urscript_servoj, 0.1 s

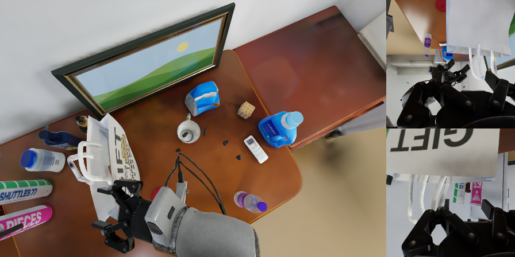R joints 24 -16 21 -135 90 143 -114, 365 184 394, 10 88 -46, -99 6 -11, 70. L joints -7 -74 31 -160 -23 112 72, 295 281 445, 42 -72 -56, 86 51 0, 88. Camera 448 35 904, 22 -10 -97, 5 -99 12
servoj([0.4127, -0.2724, 0.3736, -2.3602, 1.5750, 2.4936, -1.9822]) # right
rq_move(53) # right
servoj([-0.1192, -1.2843, 0.5391, -2.7943, -0.4094, 1.9494, 1.2613]) # left
rq_move(1) # left

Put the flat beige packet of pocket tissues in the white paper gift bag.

servoj([0.4123, -0.2766, 0.3725, -2.3618, 1.5734, 2.4917, -1.9789]) # right
rq_move(0) # left
